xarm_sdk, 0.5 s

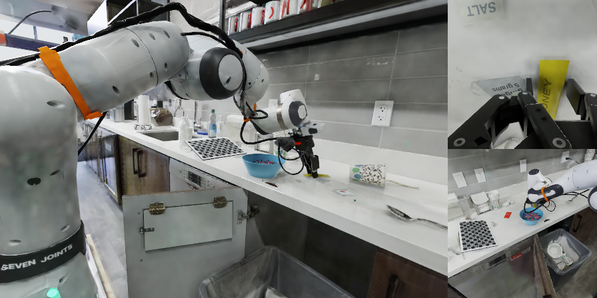R 853 -10 13, 27 -23 -94, 60 80 -2, 43. Camera 14 -430 290, 63 74 -21, 77 -64 3
arm.set_servo_cartesian([852.7, -9.9, 13.2, -178.7, 20.3, 143.3])
arm.set_gripper_position(416)

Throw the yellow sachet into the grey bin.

arm.set_servo_cartesian([855.0, -7.5, 9.5, -179.9, 19.8, 144.4])
arm.set_gripper_position(0)
